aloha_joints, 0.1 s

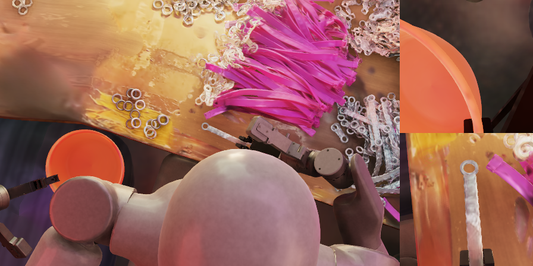R joints -13 34 -22 -136 -12 47 63, 222 -9 72, 10 71 -69, 98 -17 -3, 12. L joints 88 16 -63 -112 129 -53 58, -1 433 43, 43 -37 -82, -39 74 -54, 8. Camera 70 60 1047, 15 4 -99, 28 -96 0
[1.537, 0.281, -1.096, -1.947, 2.260, -0.932, 1.018, 0.11, -0.227, 0.598, -0.377, -2.379, -0.201, 0.816, 1.095, 0.18]

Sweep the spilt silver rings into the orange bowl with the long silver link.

[1.498, 0.365, -0.976, -1.869, 2.338, -0.912, 0.992, 0.00, 0.025, 0.497, -0.608, -2.354, -0.255, 0.975, 1.103, 0.00]
